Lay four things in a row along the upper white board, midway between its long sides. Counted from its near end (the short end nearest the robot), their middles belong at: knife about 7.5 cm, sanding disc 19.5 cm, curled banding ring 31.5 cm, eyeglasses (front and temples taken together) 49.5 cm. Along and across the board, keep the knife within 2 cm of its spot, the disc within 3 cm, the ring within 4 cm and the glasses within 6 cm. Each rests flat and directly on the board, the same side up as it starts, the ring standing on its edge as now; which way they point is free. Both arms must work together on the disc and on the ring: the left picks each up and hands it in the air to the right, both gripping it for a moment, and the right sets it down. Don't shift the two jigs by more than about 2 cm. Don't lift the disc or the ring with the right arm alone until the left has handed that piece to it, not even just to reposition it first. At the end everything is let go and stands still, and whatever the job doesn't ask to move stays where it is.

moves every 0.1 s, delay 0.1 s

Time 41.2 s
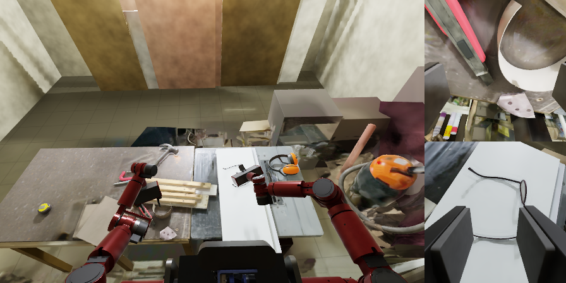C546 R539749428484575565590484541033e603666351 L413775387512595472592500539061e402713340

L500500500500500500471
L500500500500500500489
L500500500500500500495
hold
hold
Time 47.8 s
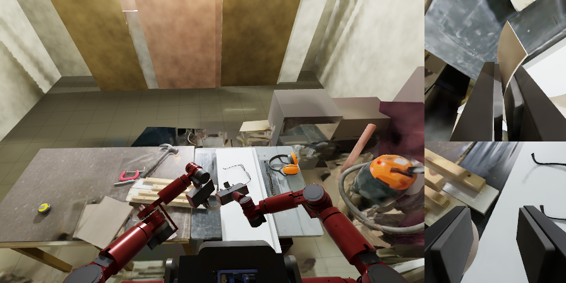C546 R512753400470571563590499543032e597677351 L490764384521596481566500575003e436698343

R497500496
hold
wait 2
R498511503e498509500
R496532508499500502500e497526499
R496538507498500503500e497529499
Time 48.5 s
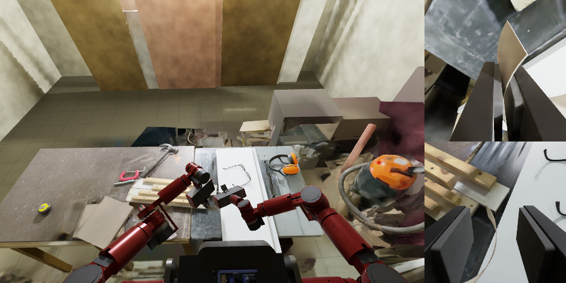C546 R510758401468571562590502544032e596681351 L490764384521596481566500575003e436698343

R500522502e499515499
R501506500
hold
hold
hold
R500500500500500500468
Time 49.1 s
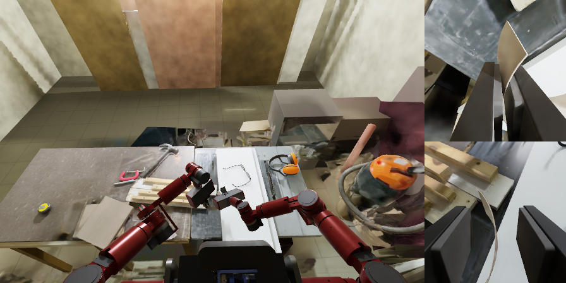C546 R510764402467572562590504544032e595686350 L490764384521596481566500575003e436698343

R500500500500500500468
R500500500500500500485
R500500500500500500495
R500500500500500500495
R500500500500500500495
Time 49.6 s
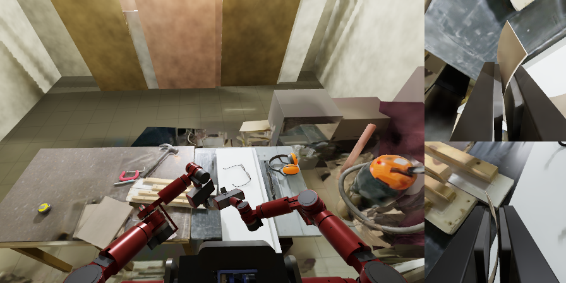C546 R510764402467572561590504544005e595687350 L491764384522596481566500575003e436698343

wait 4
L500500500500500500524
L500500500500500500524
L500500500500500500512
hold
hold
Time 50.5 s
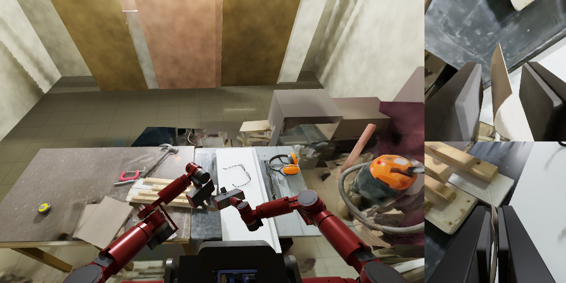C546 R510764402467572561590504544004e595687350 L491764384522596481566500575027e436698343

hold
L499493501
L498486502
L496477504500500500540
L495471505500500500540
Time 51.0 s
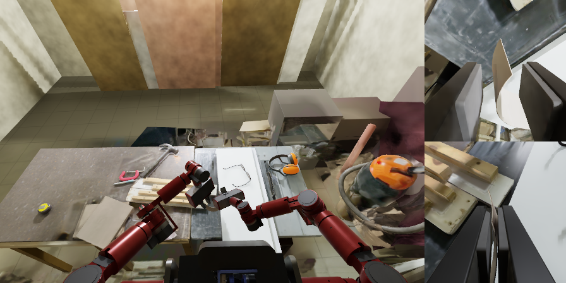C546 R510764402467572561590504544004e595687350 L490758385521596481566500575043e435696344

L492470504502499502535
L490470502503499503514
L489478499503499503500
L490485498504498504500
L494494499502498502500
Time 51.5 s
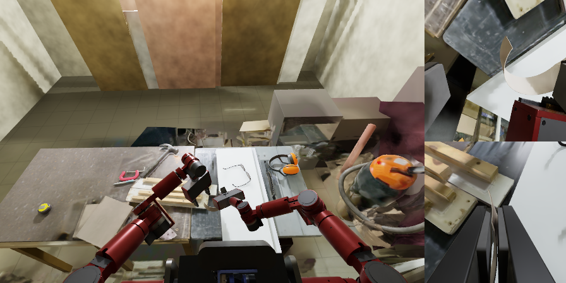C546 R510764402467572561590504544004e595687350 L485745385516598485565501576078e432693345

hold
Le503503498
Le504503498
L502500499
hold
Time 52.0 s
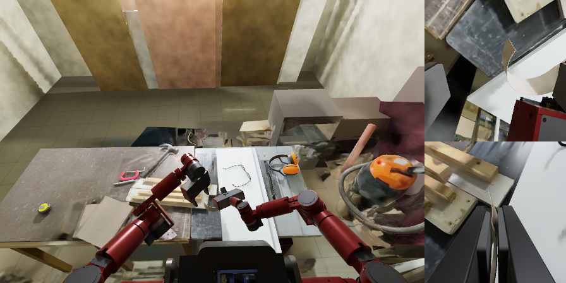C546 R510764402467572561590504544004e595687350 L485745385516598486564500577078e432694345

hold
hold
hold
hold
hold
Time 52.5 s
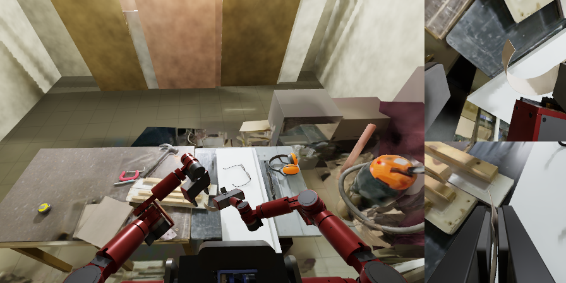C546 R510764402467572561590504544004e597686351 L484745385516598486564501577078e432694345

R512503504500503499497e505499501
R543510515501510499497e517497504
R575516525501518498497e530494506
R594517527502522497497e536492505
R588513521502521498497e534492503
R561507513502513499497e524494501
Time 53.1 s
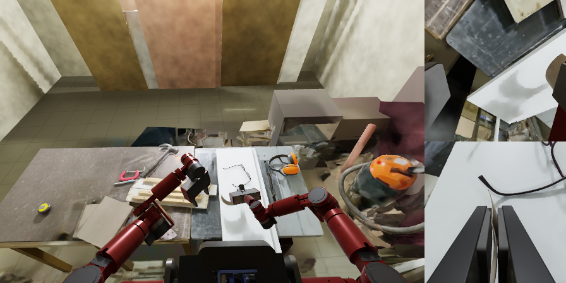C546 R546771413490571570599501514004e607684352 L484745385516598486564501577078e432694345

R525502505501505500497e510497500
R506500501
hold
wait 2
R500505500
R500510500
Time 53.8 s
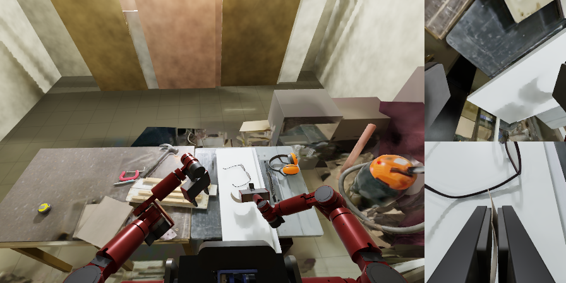C546 R552772415493570571600500509004e611684353 L484745385516598486564501577078e432694345

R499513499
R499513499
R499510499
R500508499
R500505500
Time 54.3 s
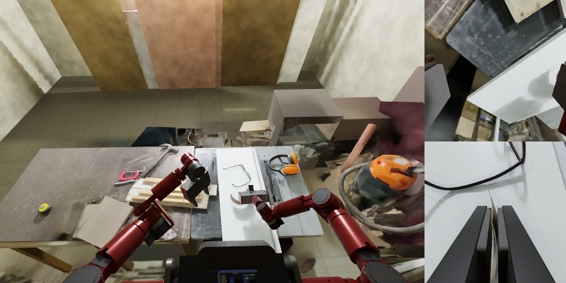C546 R552777414493570571600500509004e611687353 L484745385516598486564501577078e432694345

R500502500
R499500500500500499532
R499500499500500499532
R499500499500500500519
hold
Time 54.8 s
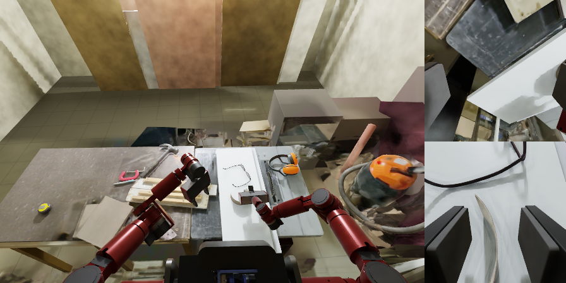C546 R552778414494570571600500509035e610687353 L484745385516598486564501577078e432694345

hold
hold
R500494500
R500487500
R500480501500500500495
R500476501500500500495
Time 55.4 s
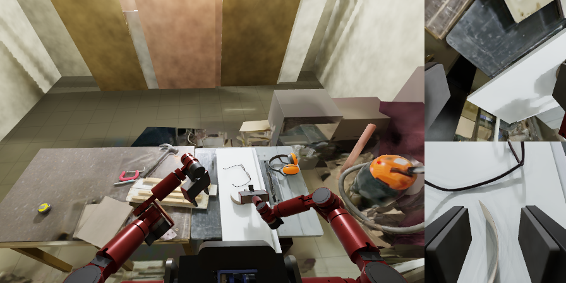C546 R552773414494571571600500509032e611684353 L484745385516598486564501577078e432694345

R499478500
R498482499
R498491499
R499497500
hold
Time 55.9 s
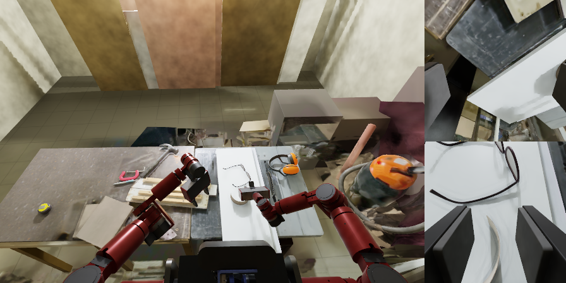C546 R552766414494570571600500509031e612679353 L484745385516598486564501577078e432695345

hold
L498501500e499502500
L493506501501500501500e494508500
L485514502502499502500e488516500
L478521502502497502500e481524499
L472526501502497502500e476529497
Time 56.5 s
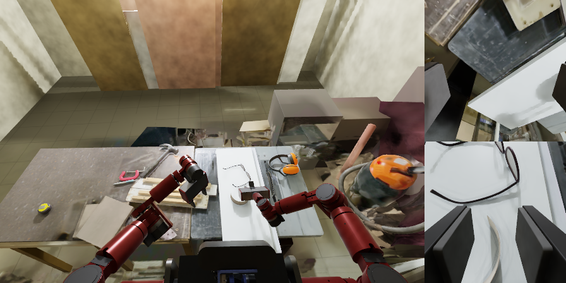C546 R551766414494570571600500509031e611679353 L479750385515598489563500578078e427701344

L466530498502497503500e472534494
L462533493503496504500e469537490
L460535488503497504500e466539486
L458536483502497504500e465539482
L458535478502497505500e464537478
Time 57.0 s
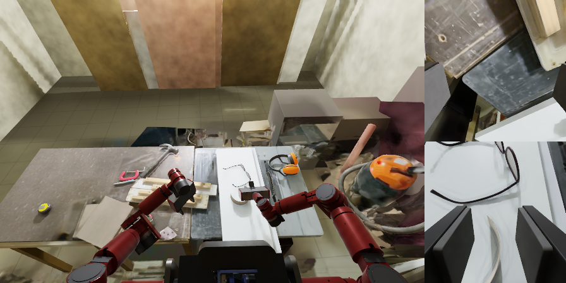C546 R551766414494570571600500509031e611679353 L460766381509599495558499581078e411719338

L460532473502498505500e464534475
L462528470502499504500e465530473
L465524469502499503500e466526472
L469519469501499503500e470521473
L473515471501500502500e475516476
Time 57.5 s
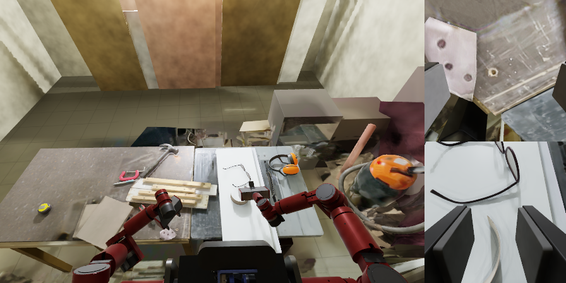C546 R551766414494570571600500509031e611679353 L442779365502600499556500583078e395734325

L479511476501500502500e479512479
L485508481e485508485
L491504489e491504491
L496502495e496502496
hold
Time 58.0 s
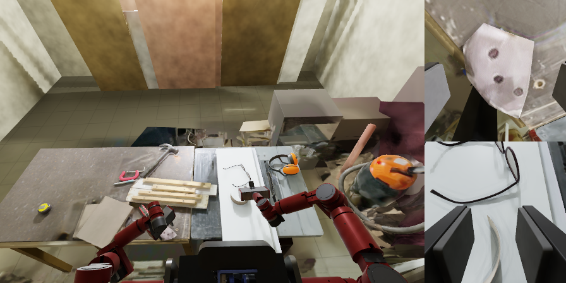C546 R551766414494570571600500509031e611679353 L435782357500600500556500583078e388738318

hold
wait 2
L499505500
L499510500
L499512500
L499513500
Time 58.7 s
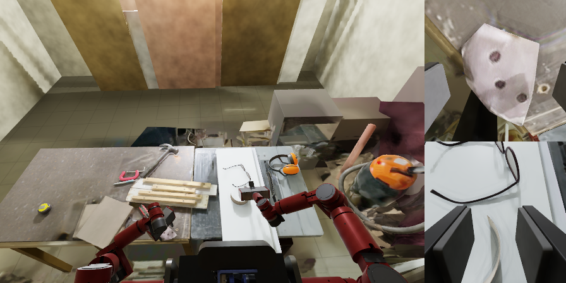C546 R551766414494570571600500509031e611679353 L435786357500600500556500583078e388739316

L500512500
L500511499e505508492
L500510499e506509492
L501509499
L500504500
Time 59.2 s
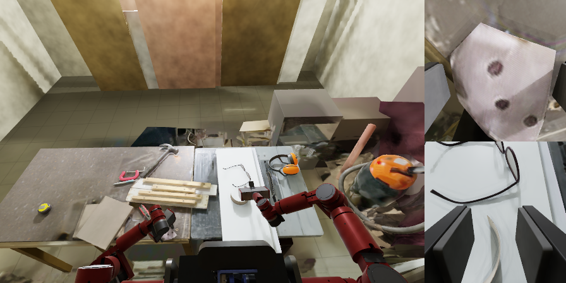C546 R551766414494570571600500509031e611679353 L435791357500600500556500583078e389742314

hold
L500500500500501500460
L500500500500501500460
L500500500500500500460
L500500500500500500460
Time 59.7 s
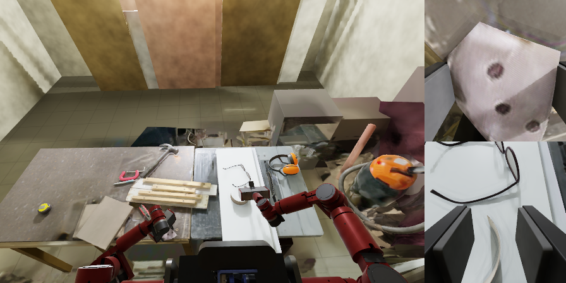C546 R551766414494570571600500509031e611679353 L435792357500600500557500582067e389742314

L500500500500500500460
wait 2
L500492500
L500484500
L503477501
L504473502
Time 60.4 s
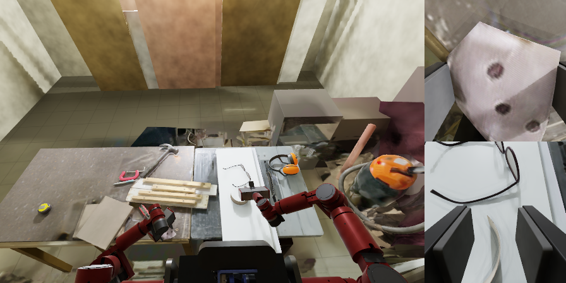C546 R551766414494570571600500509031e611679353 L435786357500600499557501582067e391740316

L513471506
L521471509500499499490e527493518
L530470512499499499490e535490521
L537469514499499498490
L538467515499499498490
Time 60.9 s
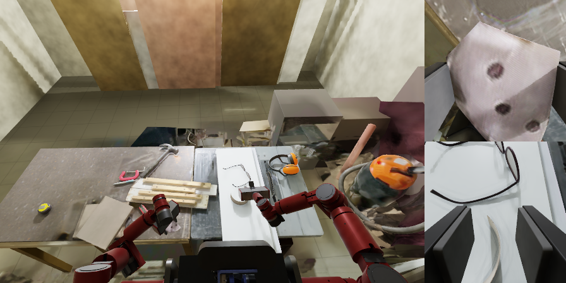C546 R551766414494570571600500509031e611679353 L446770362501600498555501583067e403735326

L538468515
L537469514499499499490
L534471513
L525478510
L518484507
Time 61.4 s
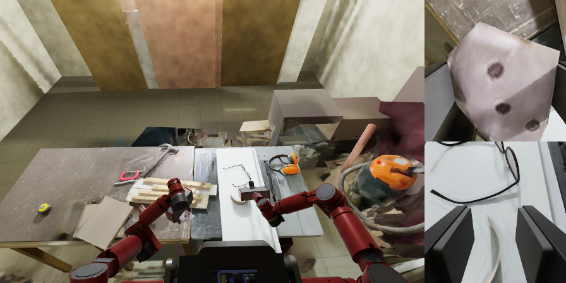C546 R551766414494570571600500509031e611679353 L463756369502600496554502584067e418724336

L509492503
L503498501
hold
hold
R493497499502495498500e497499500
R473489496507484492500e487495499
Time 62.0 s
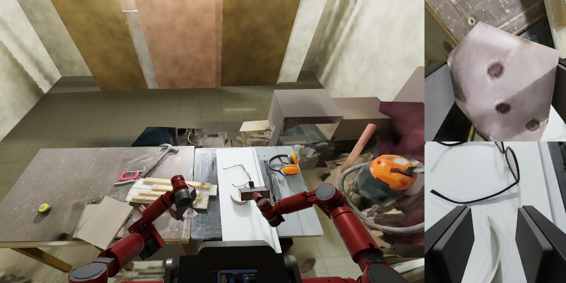C546 R550766414492570571599499512031e609678352 L465754370502600496554502584067e421721337

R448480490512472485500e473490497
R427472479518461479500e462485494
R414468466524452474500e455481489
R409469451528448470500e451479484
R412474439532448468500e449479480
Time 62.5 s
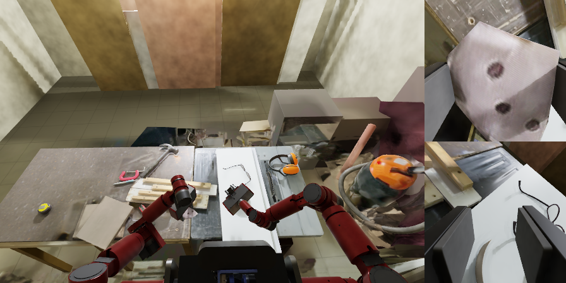C546 R512752398459550576554446564031e592671347 L465754370502600496554502584067e421721337

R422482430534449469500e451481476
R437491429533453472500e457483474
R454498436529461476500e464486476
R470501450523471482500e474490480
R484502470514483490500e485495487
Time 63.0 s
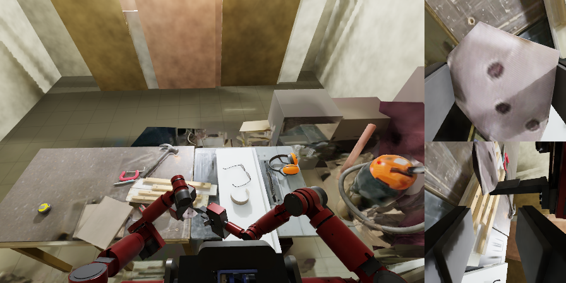C546 R483747364426539554474408530031e573663337 L465754370502600496554502584067e421721337

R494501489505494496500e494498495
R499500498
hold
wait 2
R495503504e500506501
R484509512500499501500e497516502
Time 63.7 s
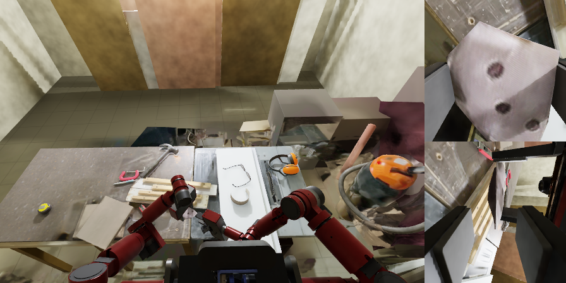C546 R481748362424539552469408525031e570663334 L465754370502600496554502584067e421721337

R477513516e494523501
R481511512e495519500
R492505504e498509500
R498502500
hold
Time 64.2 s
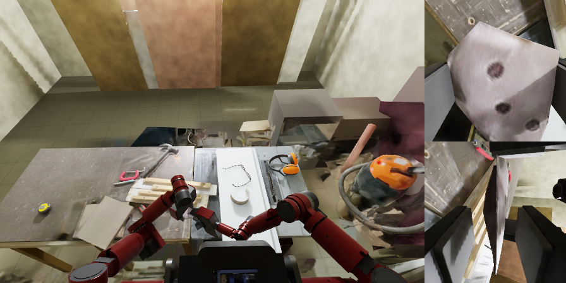C546 R474752367424539552470408525031e568670335 L465754370502600496554502584067e421721337

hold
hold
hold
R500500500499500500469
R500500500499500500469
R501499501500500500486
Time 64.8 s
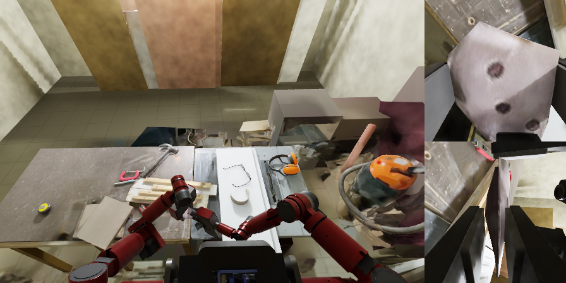C546 R474752367423539551470408525010e568670335 L465754370502600496554502584067e421721337

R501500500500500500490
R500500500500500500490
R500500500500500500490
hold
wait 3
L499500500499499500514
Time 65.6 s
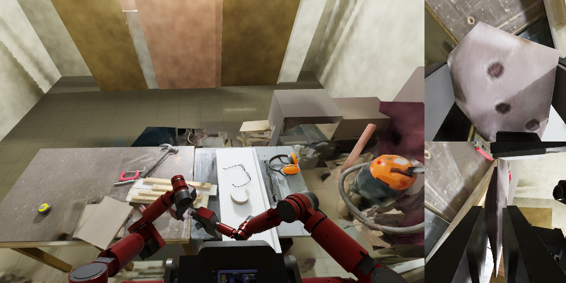C546 R474752367423539551470408524010e568670335 L465754370502600496554502584067e421721337

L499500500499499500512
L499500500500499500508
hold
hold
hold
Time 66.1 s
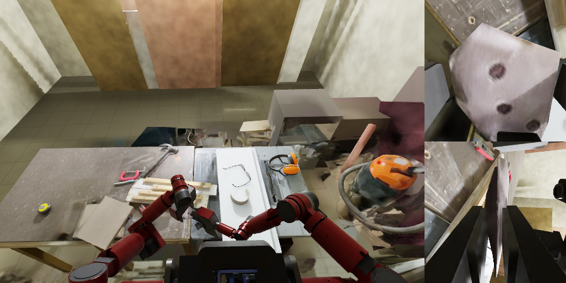C546 R474752367423539551470408525010e568670335 L465754370502600496553503585079e421720338

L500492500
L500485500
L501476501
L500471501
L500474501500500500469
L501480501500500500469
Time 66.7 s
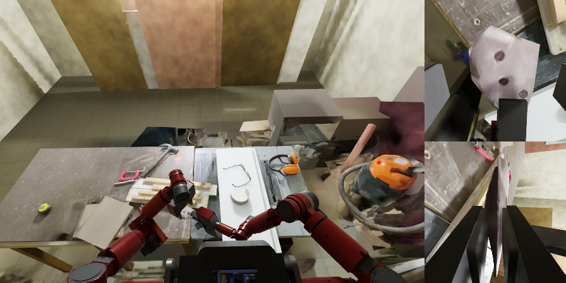C546 R474752367423539551470408525010e568670335 L464743370502600495553503585063e423716340

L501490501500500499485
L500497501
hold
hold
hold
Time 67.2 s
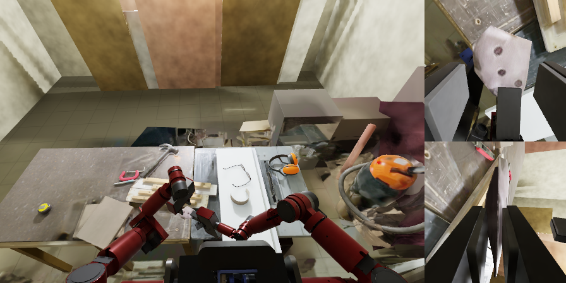C546 R474752367423539551470408525010e569669335 L465740370502600495553503585049e424713341

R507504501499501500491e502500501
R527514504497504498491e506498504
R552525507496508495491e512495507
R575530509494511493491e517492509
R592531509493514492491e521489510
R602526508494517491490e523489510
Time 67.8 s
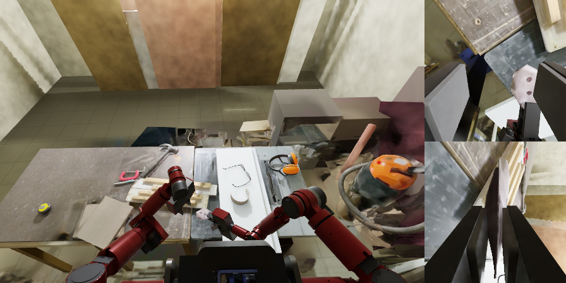C546 R505764371437550559467414538010e575667338 L465740370502600495553503585049e424713341

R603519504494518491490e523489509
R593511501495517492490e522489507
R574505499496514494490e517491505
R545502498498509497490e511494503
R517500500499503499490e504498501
